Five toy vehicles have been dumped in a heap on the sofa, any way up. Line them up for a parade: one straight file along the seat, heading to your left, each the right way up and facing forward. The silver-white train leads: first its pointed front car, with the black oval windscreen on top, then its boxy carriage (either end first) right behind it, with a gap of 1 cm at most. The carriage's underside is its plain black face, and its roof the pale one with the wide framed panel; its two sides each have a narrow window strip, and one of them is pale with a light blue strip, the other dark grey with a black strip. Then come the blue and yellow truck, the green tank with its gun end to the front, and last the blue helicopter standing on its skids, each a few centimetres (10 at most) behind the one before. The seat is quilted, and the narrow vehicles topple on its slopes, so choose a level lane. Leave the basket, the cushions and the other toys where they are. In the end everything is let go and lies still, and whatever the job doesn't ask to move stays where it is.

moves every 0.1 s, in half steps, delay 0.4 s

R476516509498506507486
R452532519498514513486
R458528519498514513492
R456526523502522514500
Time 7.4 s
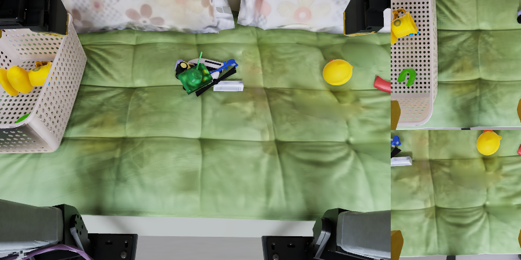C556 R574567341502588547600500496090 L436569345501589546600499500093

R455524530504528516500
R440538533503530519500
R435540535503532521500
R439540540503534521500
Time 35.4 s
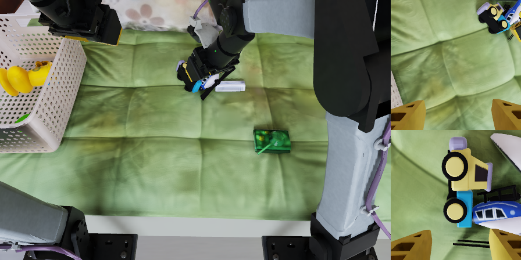C556 R504626379457587525579522558044 L458582358518589541595494471051

R488512511
R488512511
R488514511
R490514509
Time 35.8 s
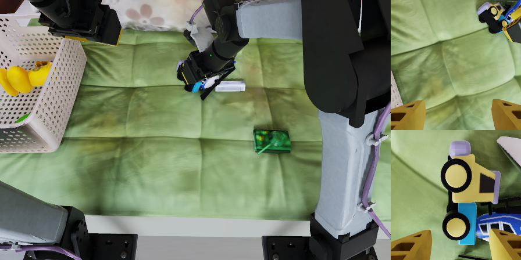C556 R501630380456586526578522558044 L458583358518589541595494471051

R493510507
R496504504
R498500504
hold
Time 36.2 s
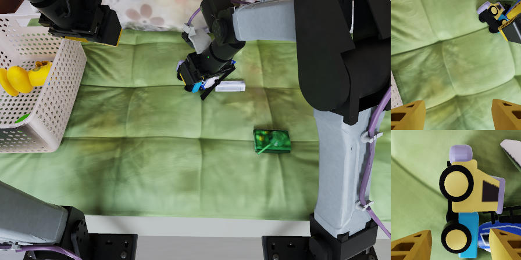C556 R500632381456586526578522558044 L458583358518589541595494471051

R500500503500504500495
R500500503500504500495
R499500501500504500491
R499502501500502500491
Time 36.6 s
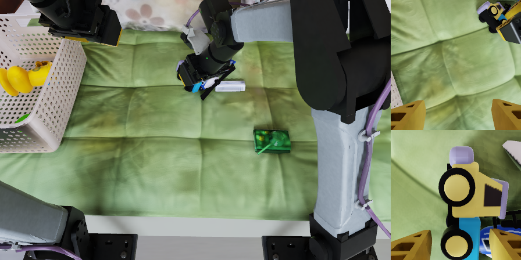C556 R499633382456586526578522558043 L458583358518589541595494471051

R501502501500502500491
R501502501501502499491
R503502500501500499491
R503502500501500499495
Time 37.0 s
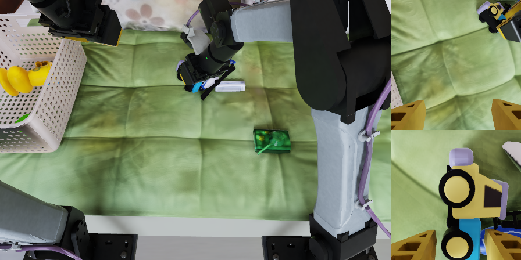C556 R499632382456586527579523557031 L458583358518589541595494471051

R503502500501500499495
R503502500500500497495
R503502500499500499506
hold
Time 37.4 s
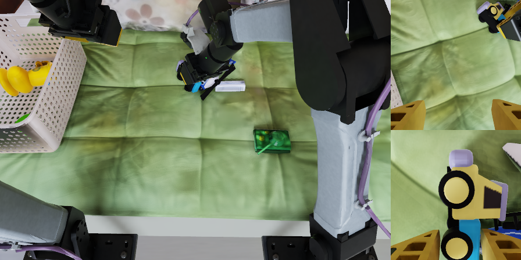C556 R499632382456586527579523557029 L458583358518589541595494471051

hold
hold
hold
R503478494
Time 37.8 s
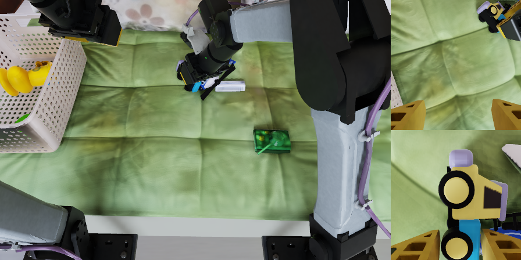C556 R499632382456586527579523557030 L458583358518589541595494471051

R506454492
R515432487510492496500
R524412481520486495500
R531414480534476493500
R535418479541470492500
R536436483546468491500
R536450495551466491500
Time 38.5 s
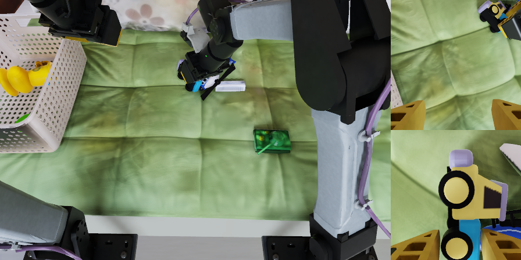C556 R500630381458586527578520559030 L458583358518589541595494471051

R537452499554466491500
R534446504557466491500
R529434508560464494500
R528432510561464493500
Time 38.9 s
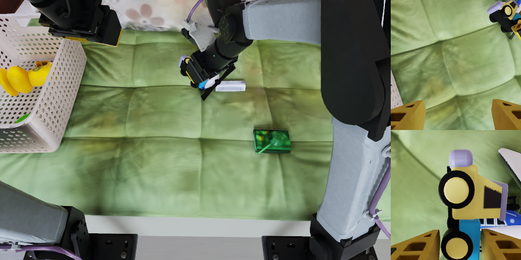C556 R505625376458584534568505573030 L458583358518589541595494471051

R528434507560464494500
R525436504560462494500
R523436501560460494500 L524506505497508497522
R520434498560458497500 L548512511496516493522
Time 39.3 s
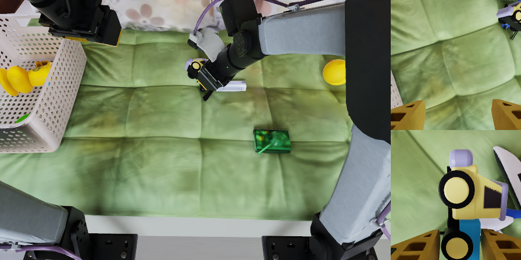C556 R511623375457579544556485582030 L458583358518589541595494471051

R516432496558460498500 L573516517495524486512
R511432498555460498500 L594512523495532480500
R506434497550466501500 L588502522501530480500
R504436496548466499500 L591494528504530478500
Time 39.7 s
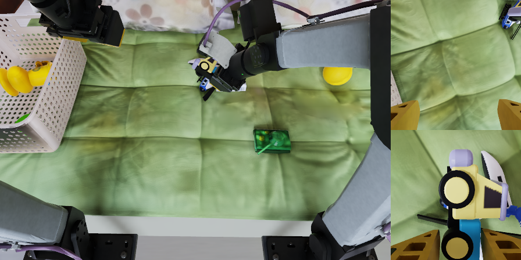C556 R517622375454573551543467584030 L459584359519590539595493470072

R508440490548466499500 L596488531507532475500
R508442490544468501500 L592484535508530476500
R509442489545468499500 L597486536508532476500
R508440488548466499500 L600488533507534475500
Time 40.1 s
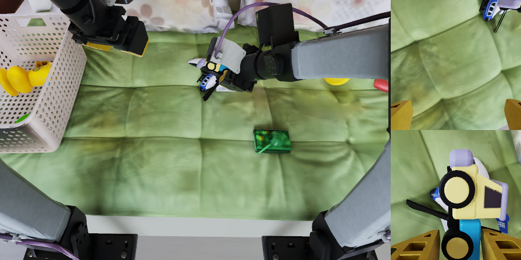C556 R520620375449565557530451582030 L470591360529592528590484459072

R505442487544468501500 L593484531507530475500
R506442486545466499500 L596488531505532473500
R506440486547466498500 L599488529505532473500
R506444483543468499500 L592488527507530475500
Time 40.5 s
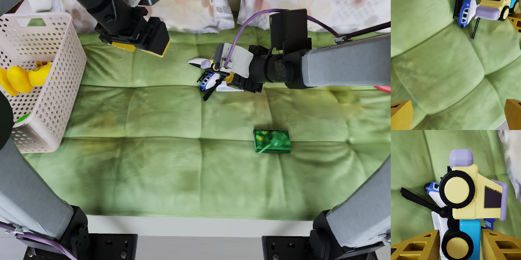C556 R524619374445559559518439577030 L482593363540589521582476448072

R505446482543468499500 L594490523505530473500
R502446482540470499500 L587488521505528476500
R502450479538472500500 L581486521505526476500
R500450479535474500500 L573486517505524479500
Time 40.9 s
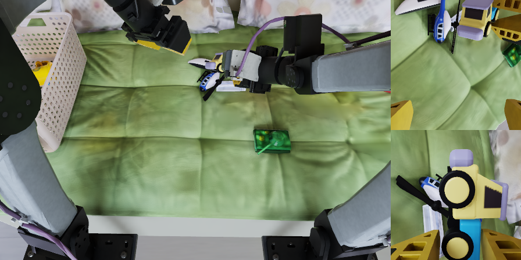C556 R527617374440552561508428569030 L494596367550586513572468438072

R498452480530478503500 L559484511505518482500
R497454481527480503500 L551484508505516485500
R497456481524482503500 L545486505505512485500
R497460481521484502500 L544488506505512485500
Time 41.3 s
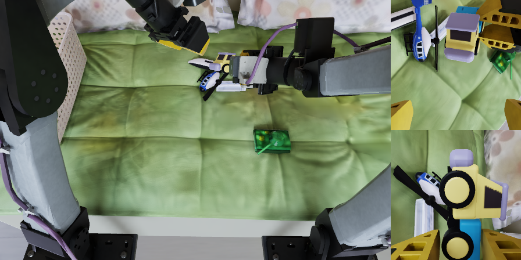C556 R529615374436547561500421561030 L503598369556582506562462431072

R498462480521484502500 L544490506505510487500
R498462480520484504500 L542492508505510487500
R498462480520486504500 L543492509505510487500
R498464480518486502500 L542488510505510487500
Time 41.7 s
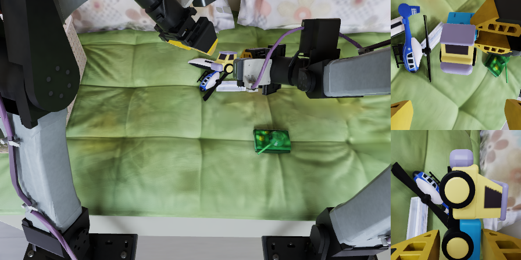C556 R530614374433543560495417555030 L507599370559581503558460429072

R495466480517488504500 L536484510506508489500
R495466480514490503500 L531482507506508489500
R494466481513490505500 L528480504506506489500
R495466483511490506500 L527480505506506489500
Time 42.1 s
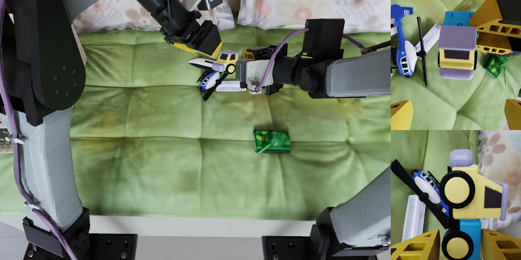C556 R530613373432542560493415552030 L509601370560580501556459428072

R495468486510492505500 L527480505506506489500
R498482491507494505500 L525480504506506489500
R497494494 L522484504505506490500
L515490502503504494500
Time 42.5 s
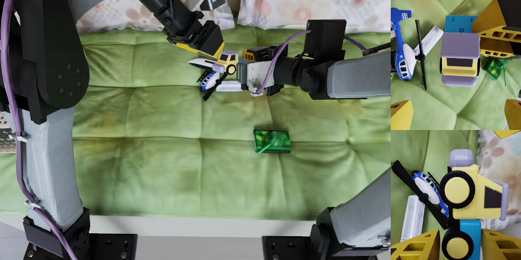C556 R530610372430539559493413548030 L510601371560580501556459428072

L507496502
R501504501
R501504501
R501504501
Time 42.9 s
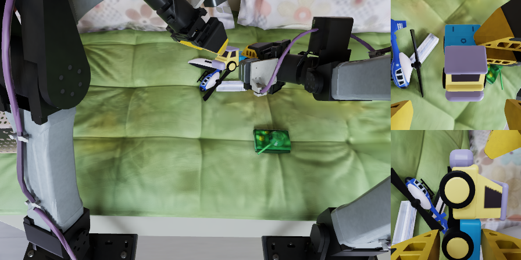C556 R529608371427536559493411546030 L513598371564577502552459426072

R501504501
R501504501
R501504501
R501504501
R501504501
R501504501
R501504501
R501504501
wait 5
L516516496503498500508
L529526493503496500508
L530532491503496500505
L527526494
L520516504506494500500
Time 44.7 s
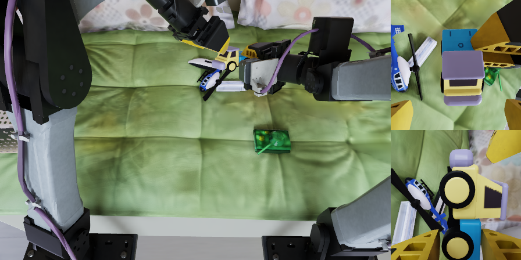C556 R529608371427536559493411546030 L514598371564577502552459425076

L515514508504492502500
L511516503503494503500
L511518501500494503500
L508524500500494503500
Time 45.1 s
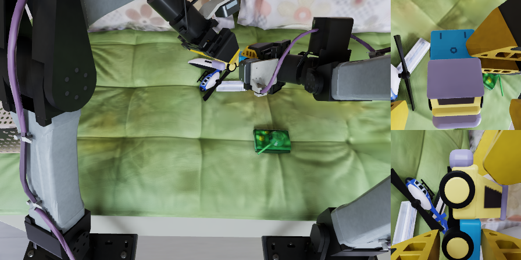C556 R529609371427536558493411546030 L519604370565576501550459424080

L507528499498494504500
L507530499498494504500
L506526500497494503500
L503524500497494503500
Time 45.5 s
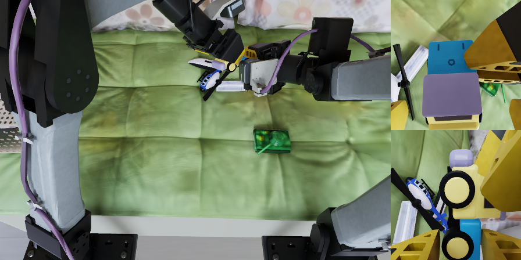C556 R530609371428536559493412546030 L522604370565576503550460423080

L499522501496494504500
L497520500496494504500
L496518498496496504500
L497516497497496506495
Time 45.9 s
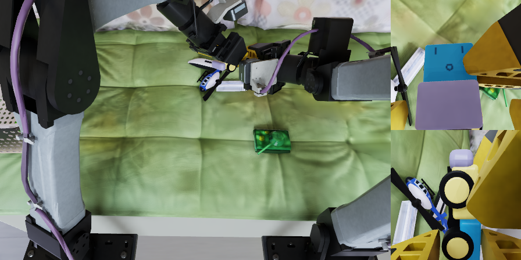C556 R530609371428536559493412546030 L523606370565576504550460423080

L497516497498496504495
L497516497498496504491
L499512499497496503491
L499502501499498501491
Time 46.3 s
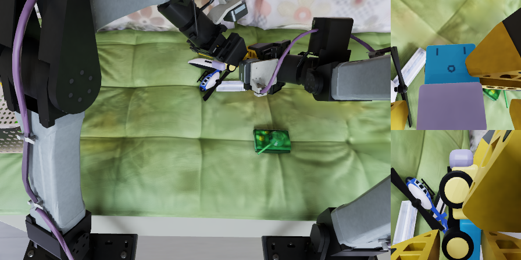C556 R530609371428536559493412546030 L523607371565576504551460424077

L500496503500500500491
L500496503501500499491
L500496503501500499491
L501496501501500499491
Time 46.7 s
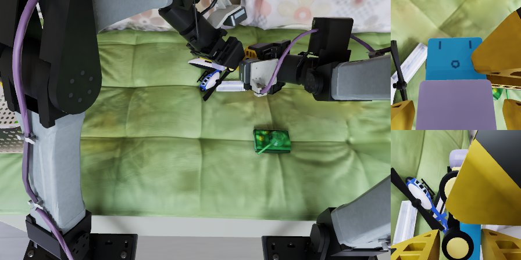C556 R530609371428536559493412546030 L523609370564577504553460425064

L500498500500500500491
L500498500500500500491
L501496499499502499491
L501496499499500499495
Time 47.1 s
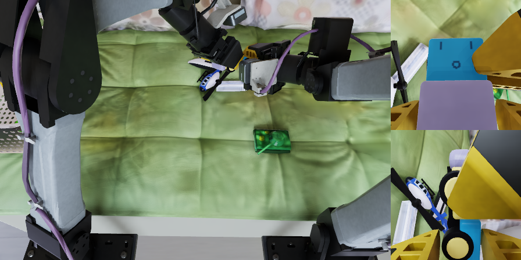C556 R530609371428536559493412546030 L523609370563577504553460425053

L501496499499500499495
L501496499499500499495
L501496499499500499506
hold
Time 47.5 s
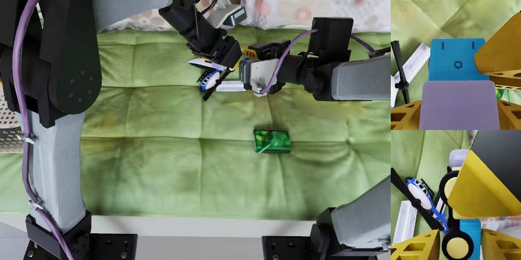C556 R530609371428536559493411546030 L523609371563577504553461425050

hold
hold
hold
hold
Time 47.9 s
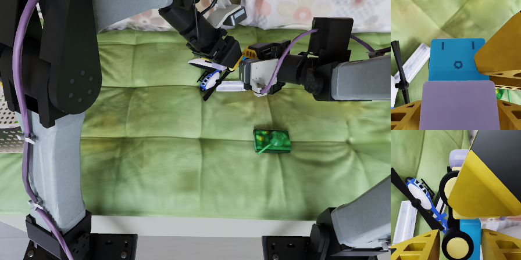C556 R530609371428536559493412546030 L523609371563577504553460425050

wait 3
R500500500500500500518
R500500500500500500518
R500500500500500500511
hold
L497504500
L497504500
R522490483 L497504500
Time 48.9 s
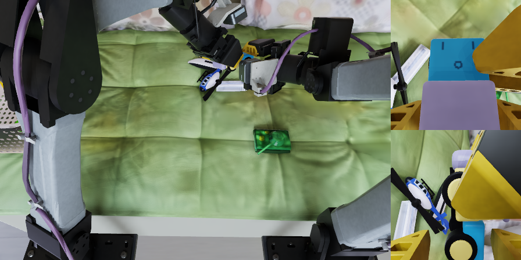C556 R530609371428536559493412546047 L523608370564577504553459426050

R544480465497502500500 L497502500
R539480462 L497502500
R523480463487502506500
R506488471475504514500
R499502482464510522500 L494514484508508500500
R499500493459516526500 L490526468514516498500
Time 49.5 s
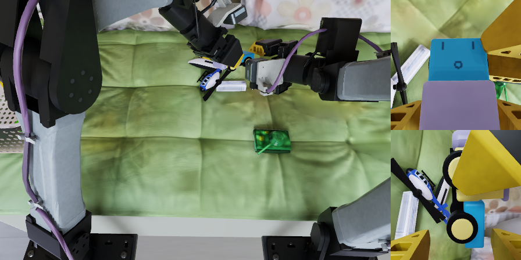C556 R537607370431537563496412547047 L523608370564577504553459426050

R496496504458520528500 L487540447526526496500
R498494513458522528500 L489524440539534489500
R498498518455524528495 L495500445550540481500
R499508520452524528495 L504490451558544477500
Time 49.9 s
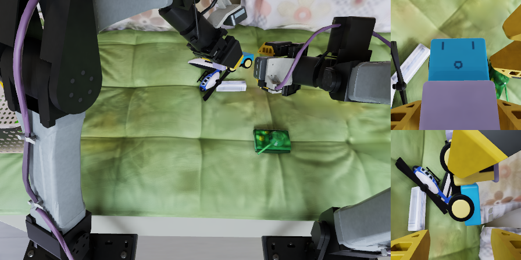C556 R538608368431540561504419558047 L522613368563578501552459426050

R498514518451524526491 L506498451559546476500
R495514515451524526491 L505508446556546478500
R492512515452524525491 L505514446555546477500
R492512515454524526494 L505512446555546477500
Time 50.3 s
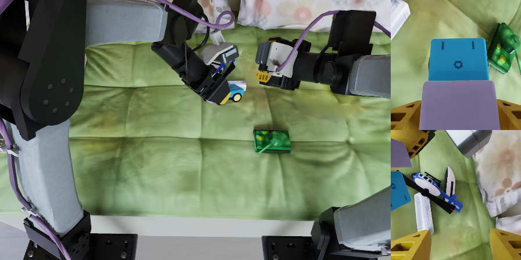C556 R539608371433542561522432570042 L517623355563578498540465415050

R492508510464518520500 L511494471546536479500
R492508510464518520500 L511498476543532479500
R491508511461520519500 L512506478543532479500
R491508517458522522500 L507526475536526483500
